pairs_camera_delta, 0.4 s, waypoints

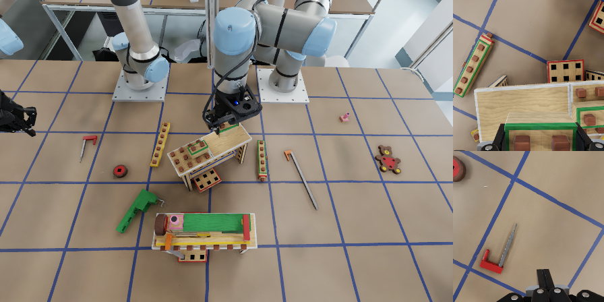R -644 -62 698, -5 50 87, -86 43 -29, 0. L 0 -74 652, -5 50 87, -88 39 -28, 64. Camera 809, 4 -50 -87

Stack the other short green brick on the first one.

R: position x=+0 y=+0 z=+0 rotation rx=+0.0 ry=+0.0 rz=+0.0 | L: position x=-60 y=+18 z=-9 rotation rx=+0.1 ry=-1.0 rz=-2.0 grip=-41
